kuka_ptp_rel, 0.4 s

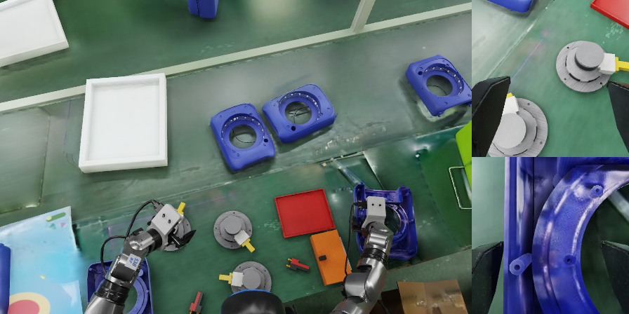R joints -49 -47 7 66 28 35 26, 337 -374 30, 55 -7 -83, -14 -99 -2, 65. L joints -59 95 -39 -14 -79 41 -25, 308 157 214, 50 -57 -64, -74 -67 1, 68. Camera 47 34 1167, 42 -2 -91, -6 -100 0

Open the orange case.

R: PTP_REL {A1 20.52, A2 -11.27, A3 -10.54, A4 -40.68, A5 13.83, A6 22.54, A7 -8.59}
R: GRIP(65.5)
L: GRIP(68.3)
